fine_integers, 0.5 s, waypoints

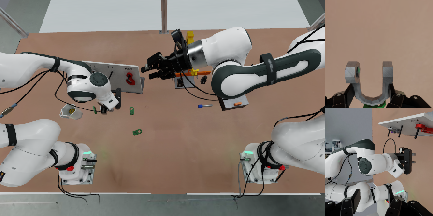R 282 81 440, -5 89 -45, 2 -45 -89, 52. L 292 388 54, 0 27 -96, -100 -6 -2, 60. Camera -53 19 935, 36 1 -93, -1 -100 -1
28178,8101,44000,-20377,-582,397,5237,29159,38824,5433,-21329,20074,2681,6048

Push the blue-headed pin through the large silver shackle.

26561,8171,36186,-21712,693,1568,5248,28898,38962,5410,-21299,20149,2802,2077
